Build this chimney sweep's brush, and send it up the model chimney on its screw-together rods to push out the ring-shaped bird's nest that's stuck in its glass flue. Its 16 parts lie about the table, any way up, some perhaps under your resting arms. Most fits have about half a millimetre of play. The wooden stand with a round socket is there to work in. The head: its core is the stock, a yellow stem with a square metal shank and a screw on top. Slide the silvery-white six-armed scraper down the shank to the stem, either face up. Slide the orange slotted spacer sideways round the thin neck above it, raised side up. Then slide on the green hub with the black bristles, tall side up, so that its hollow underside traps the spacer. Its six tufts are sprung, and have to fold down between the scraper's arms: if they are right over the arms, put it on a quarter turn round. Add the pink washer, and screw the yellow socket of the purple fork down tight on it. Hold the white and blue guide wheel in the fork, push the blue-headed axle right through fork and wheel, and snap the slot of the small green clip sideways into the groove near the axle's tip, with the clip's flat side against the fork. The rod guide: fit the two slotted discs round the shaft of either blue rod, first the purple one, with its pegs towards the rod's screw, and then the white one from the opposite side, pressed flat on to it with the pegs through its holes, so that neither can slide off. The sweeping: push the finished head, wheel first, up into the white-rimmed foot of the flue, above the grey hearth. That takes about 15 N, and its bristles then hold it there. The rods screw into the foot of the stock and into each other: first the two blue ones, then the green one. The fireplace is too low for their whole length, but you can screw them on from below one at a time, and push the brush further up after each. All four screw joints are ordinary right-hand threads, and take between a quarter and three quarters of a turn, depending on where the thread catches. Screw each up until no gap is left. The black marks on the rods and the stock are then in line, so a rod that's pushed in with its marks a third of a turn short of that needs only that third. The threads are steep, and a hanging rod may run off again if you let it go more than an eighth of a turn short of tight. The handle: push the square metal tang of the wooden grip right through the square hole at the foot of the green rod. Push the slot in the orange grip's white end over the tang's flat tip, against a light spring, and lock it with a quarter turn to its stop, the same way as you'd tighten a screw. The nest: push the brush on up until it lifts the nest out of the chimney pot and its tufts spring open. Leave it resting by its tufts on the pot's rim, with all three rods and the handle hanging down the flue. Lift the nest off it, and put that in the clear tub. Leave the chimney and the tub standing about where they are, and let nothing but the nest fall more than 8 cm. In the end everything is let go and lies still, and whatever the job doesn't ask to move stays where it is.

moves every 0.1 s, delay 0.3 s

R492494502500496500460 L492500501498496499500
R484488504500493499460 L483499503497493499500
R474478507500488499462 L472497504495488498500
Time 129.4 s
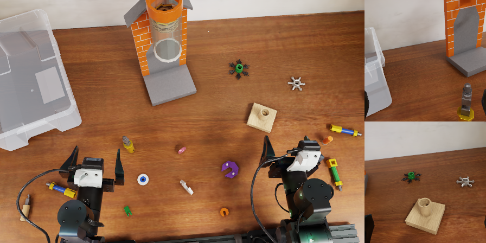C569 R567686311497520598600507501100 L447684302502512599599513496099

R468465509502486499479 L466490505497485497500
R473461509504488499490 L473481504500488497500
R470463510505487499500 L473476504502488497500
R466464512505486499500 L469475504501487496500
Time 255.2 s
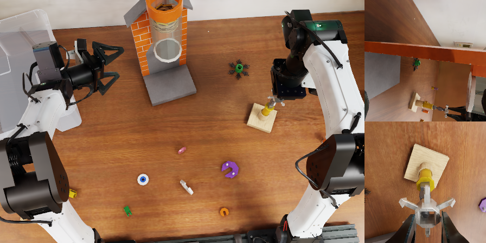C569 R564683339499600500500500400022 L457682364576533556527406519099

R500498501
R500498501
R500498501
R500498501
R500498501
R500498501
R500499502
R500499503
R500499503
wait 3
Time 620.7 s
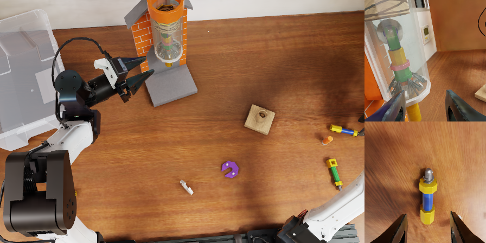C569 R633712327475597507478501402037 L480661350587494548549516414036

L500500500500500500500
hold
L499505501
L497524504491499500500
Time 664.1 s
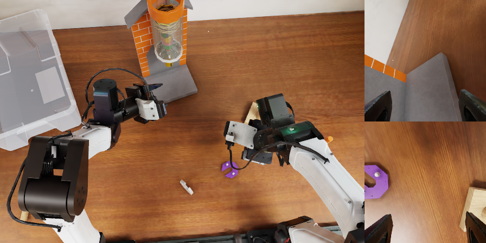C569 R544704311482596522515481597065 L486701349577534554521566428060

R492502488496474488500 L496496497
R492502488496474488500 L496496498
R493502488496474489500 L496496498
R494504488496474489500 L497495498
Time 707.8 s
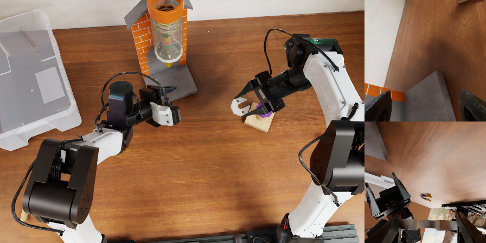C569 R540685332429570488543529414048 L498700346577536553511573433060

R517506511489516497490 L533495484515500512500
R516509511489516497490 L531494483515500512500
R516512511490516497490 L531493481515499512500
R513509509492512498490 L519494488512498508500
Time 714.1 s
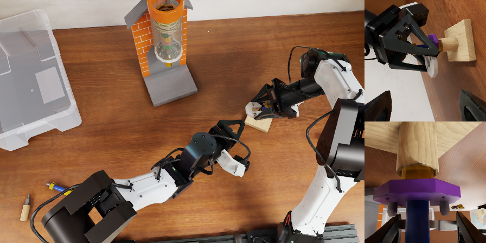C569 R553704338429570493508499400048 L538692319571534562475594478060

R502494505504498499490
R502494505504498499490
R502494505503498499490
R502494505503498499490
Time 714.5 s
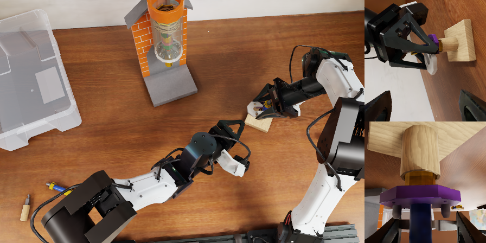C569 R555704338429571493509499400048 L538692319571534562475594478060

R501494505504498499490
R501494505504498499490
R501494505504498499490
R501494505504498499490
R501494505504498499490
R501494505504498499490
R501494505504498499490
R501495504503498499490
R501496502
R500497501
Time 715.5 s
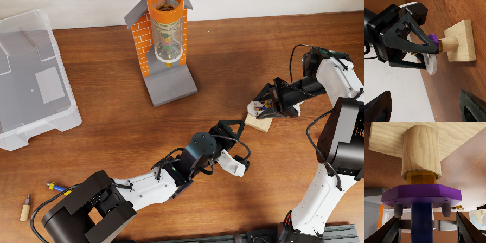C569 R555704338430571494509500400048 L538692319571534562475594478060

hold
hold
hold
hold
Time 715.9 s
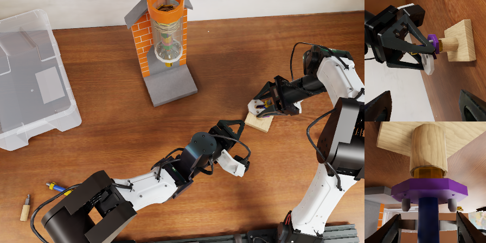C569 R555703339430571494510502401048 L538692319571534562475594478060

hold
hold
hold
hold
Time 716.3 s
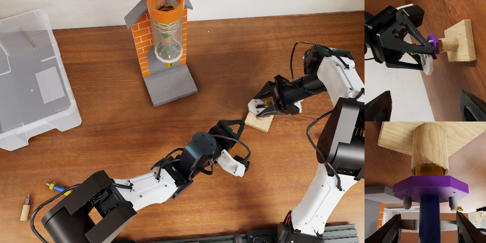C569 R555703340430572494510502401048 L538692319571534562475594478060

R500500499501500501490
R501500498
R504500498
R507500498
R509500499
R510500500
R508501501
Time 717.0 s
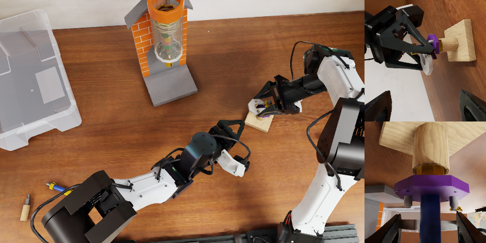C569 R555703339430571494511503401048 L538692319571534562475594478060

R508501501
R509502501
R508502501
R509502501
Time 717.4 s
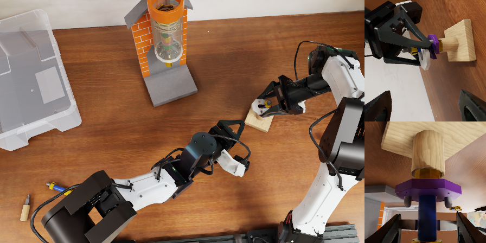C569 R558702339430571495511503401048 L538692319571534562475594478060

R509502501
R508501501
R505502501
R503502500
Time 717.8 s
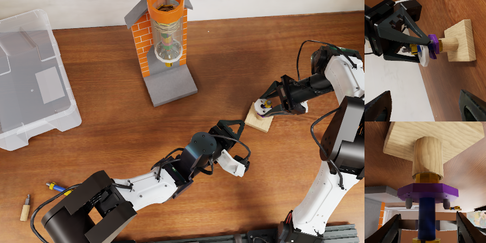C569 R560702339430571494511503401048 L538692319571534562475594478060

R502502500
R502502500
R502502500
R502502500
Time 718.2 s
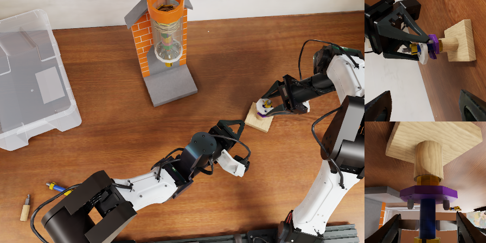C569 R561702340430571495511503401048 L538692319571534562475594478060

R502501500
R502501500
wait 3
R502502500
R503503500500501500490
R503504501
R503504501501502500490
R502504501
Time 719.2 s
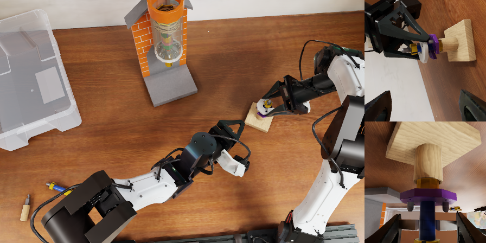C569 R561703340430571495511503401048 L538692319571534562475594478060

R501503499
R500503498
R500503498
R500503498
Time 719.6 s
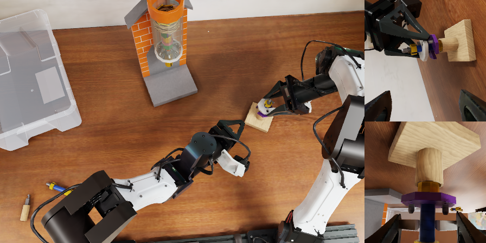C569 R562703340430571496510504401048 L538692319571534562475594478060

R500503498
R500503498
R500501498
hold
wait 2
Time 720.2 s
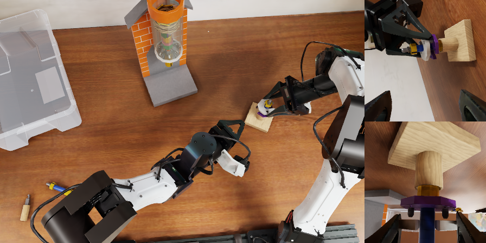C569 R562704340430571496510504401048 L538692319571534562475594478060

hold
hold
hold
R500498500
hold
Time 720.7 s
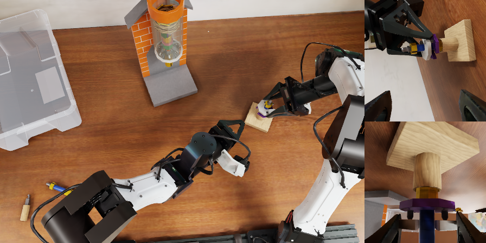C569 R562704340430571496509503401048 L538692319571534562475594478060

hold
R499500500
R499501500
R499502500
R499503501
R499502501
hold
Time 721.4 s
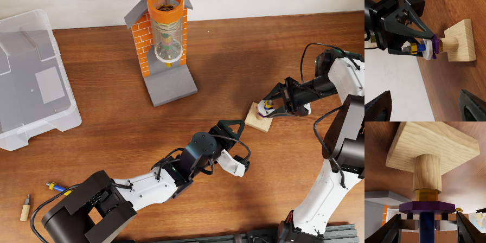C569 R562705340429571496509504400048 L538692319571534562475594478060

hold
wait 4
R499501500499500500514
R499501500499499500514
R499501500499499500509
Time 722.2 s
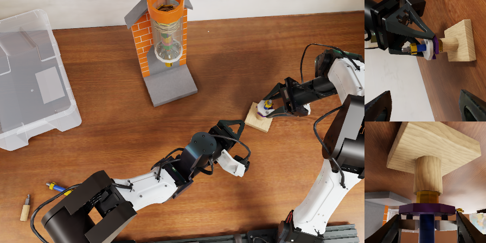C569 R562705340429571496509504400048 L538692319571534562475594478060

hold
hold
hold
hold
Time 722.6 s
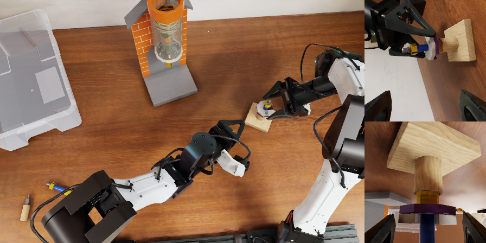C569 R562705340429571497508504400060 L538692319571534562475594478060

hold
hold
hold
hold
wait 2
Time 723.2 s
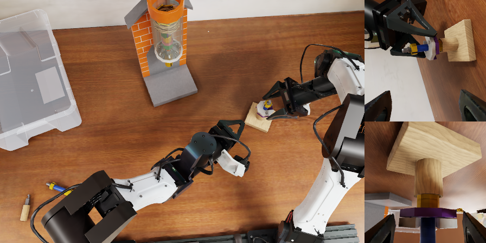C569 R563706340429571496508503400060 L538692319571534562475594478060

hold
R505490499 L502500502497500496483
R509480500 L505499504494500492483
R517471499502501499500 L507501506490499488491
